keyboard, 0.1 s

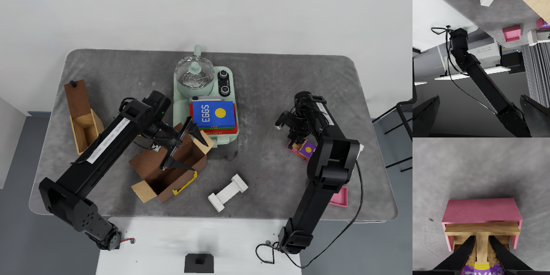R 406 901 366, 22 96 -14, 61 -2 79, 10. L 3 680 226, 80 49 -35, 46 -12 88, 76. Camera 941, 4 92 39, 100 -4 0

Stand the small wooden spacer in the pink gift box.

R> f2 x10 L> x1
